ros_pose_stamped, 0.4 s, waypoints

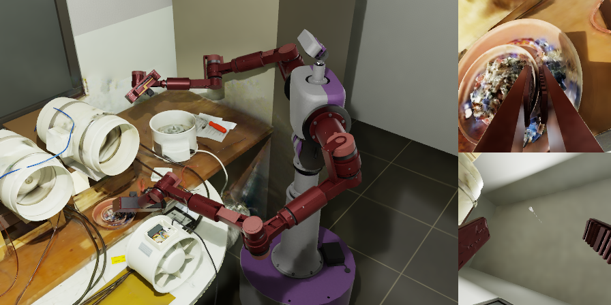R 649 -187 396, -20 82 53, -75 -48 46, 92. L 743 155 33, 44 -59 -67, -90 -30 -32, 5. Camera 503 1560 1235, -9 -82 -56, -99 11 0
right_pose: {position: {x: 0.6485, y: -0.1866, z: 0.3962}, orientation: {x: -0.281, y: 0.395, z: 0.813, w: 0.323}}
right_gripper: {position: 0.0920}
left_pose: {position: {x: 0.7434, y: 0.1553, z: 0.0331}, orientation: {x: 0.706, y: -0.582, z: 0.393, w: 0.094}}
left_gripper: {position: 0.0052}

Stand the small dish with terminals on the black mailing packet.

left_pose: {position: {x: 0.7364, y: 0.1546, z: 0.0881}, orientation: {x: 0.716, y: -0.571, z: 0.391, w: 0.090}}
left_gripper: {position: 0.0000}
